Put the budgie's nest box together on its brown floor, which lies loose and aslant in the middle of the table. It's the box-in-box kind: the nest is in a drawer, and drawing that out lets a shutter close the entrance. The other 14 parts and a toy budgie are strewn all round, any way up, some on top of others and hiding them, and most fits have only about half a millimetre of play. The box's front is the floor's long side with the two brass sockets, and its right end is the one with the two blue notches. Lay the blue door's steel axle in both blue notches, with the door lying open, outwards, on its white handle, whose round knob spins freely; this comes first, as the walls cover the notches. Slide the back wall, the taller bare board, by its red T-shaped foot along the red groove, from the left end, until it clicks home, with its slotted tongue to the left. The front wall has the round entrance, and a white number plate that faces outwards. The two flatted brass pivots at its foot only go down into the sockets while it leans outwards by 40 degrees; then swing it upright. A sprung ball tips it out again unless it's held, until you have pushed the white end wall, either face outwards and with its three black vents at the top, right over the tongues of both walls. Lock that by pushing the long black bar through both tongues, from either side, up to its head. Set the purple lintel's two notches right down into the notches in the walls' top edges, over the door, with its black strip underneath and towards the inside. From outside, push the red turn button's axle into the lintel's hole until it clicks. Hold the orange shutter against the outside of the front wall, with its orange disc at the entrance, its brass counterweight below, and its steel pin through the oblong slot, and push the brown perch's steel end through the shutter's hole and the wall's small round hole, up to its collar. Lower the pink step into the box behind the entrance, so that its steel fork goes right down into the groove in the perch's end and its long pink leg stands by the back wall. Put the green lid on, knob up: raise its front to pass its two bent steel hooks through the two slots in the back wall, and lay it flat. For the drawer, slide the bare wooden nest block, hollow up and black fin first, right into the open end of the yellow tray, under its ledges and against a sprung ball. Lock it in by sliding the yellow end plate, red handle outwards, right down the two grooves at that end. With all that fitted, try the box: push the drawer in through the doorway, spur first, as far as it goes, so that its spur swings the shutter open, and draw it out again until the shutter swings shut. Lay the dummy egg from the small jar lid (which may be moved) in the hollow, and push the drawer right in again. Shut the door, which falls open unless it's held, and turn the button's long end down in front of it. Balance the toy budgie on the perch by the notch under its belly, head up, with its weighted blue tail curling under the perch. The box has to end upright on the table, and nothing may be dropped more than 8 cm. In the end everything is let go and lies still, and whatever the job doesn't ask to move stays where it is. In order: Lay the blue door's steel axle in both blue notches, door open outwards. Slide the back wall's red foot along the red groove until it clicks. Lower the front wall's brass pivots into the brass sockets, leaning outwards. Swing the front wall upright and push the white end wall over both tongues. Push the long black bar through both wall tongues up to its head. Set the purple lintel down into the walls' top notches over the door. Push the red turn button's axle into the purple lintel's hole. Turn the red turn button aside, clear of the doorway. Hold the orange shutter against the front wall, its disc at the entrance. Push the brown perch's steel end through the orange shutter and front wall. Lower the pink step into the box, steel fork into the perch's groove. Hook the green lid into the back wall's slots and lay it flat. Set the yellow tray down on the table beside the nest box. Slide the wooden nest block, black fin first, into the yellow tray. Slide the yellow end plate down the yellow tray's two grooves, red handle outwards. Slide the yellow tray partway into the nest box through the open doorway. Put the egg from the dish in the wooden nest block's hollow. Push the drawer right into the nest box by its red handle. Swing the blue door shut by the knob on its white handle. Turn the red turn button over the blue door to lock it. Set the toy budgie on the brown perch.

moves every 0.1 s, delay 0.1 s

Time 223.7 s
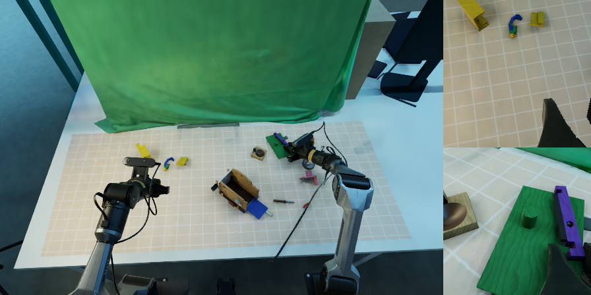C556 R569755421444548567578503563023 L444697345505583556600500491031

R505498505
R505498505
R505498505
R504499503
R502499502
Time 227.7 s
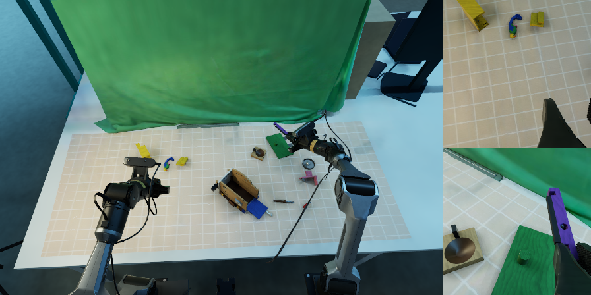C556 R568737423446547570577493563011 L444697345505583556600500491031

R467479494507493487490
R465480493509493486490
R463480492510493485490
R467484492509493486490
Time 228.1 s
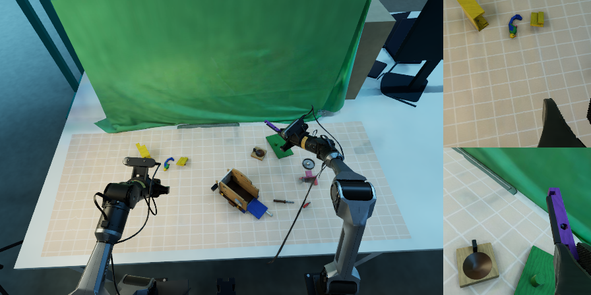C556 R557728421447547571569476568011 L444697345505583556600500491031

R466483490509493486490 L504499500499498497500
R465483488509493486490 L508499500499496494500
R470486489508494487490 L509499500499496494500
R469486487509493486490 L514500499498494491500
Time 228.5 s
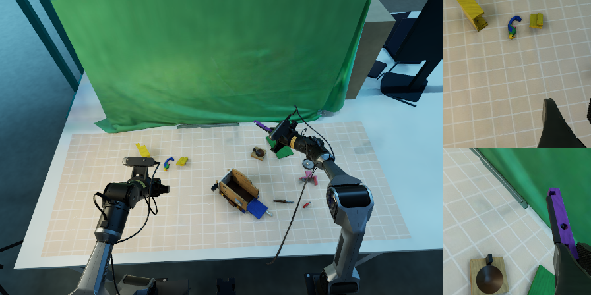C556 R547722417448547571561462570011 L444696346505583556600498493031

R467486485510493485490 L519499499498492488500
R472488486509494487490 L518499499498492488500
R470487484509493486490 L520499499498491486500
R468486482510493486490 L522498499498491484500
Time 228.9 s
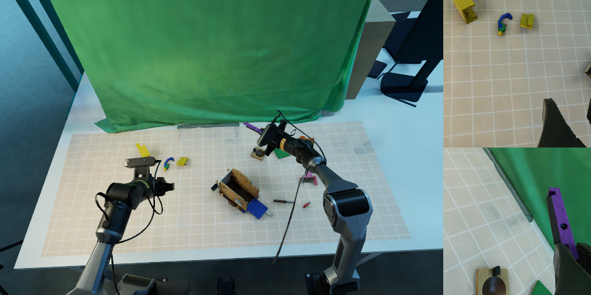C556 R537717412449547572548446569011 L449696345510583556599488501031

R474489484509494487490 L520498499498492486500
R472489481510493486490 L521498498497491485500
R471488478510493485490 L522499497496491484500
R476490481508495488490 L519499497496492486500
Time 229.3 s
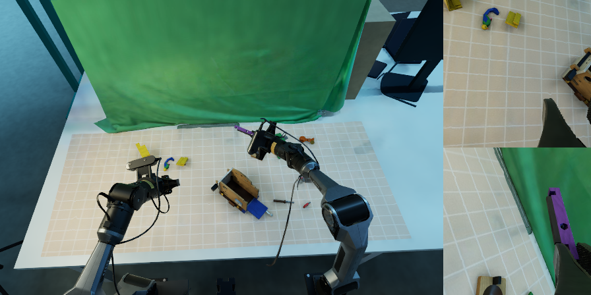C556 R527712406450546574532431565011 L455695345518581556595471512031

R475488478509494487490 L521499496495492486500
R474488475510493485490 L523499495494491485500
R480491479509495487490 L519499496495492487500
R479491477509494486490 L520499496494491486500
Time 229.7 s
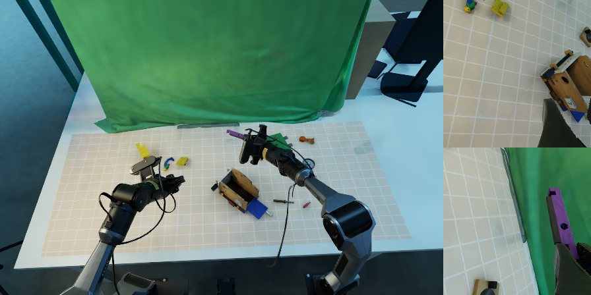C556 R520708398451544575518421558011 L462694344525580555587457523031

R477491473510493485490 L522499496493491485500
R482492478509495487490 L519499496494493487500
R481490474509494486490 L521499495493492486500
R481489470510493484490 L523499494492492485500
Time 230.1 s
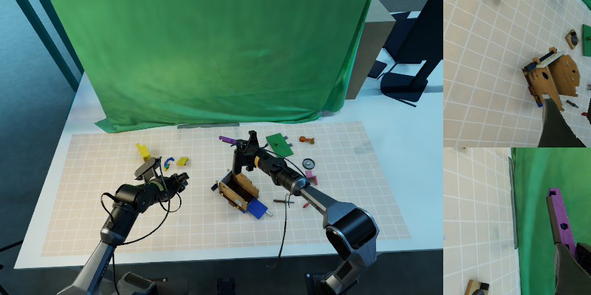C556 R513705390451542576503413550011 L467693343532578554577445533031

R487492476508495486490 L519500495493493487500
R486492473508494485490 L520500495492492487500
R486492468509494484490 L523501493490492485500
R490495475508496487490 L519502494492493488500
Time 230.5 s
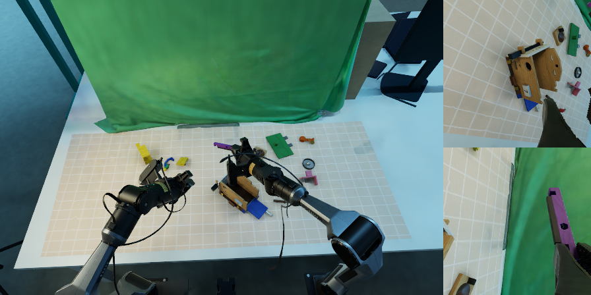C556 R509701381452541578486409539011 L474691341540576552565437543031

R489494471509494487490 L520502494490493487500
R489493467510493485490 L523503492489492486500
R494494476508495487490 L518504493490494490500
R493493472510494485490 L520504492489493488500
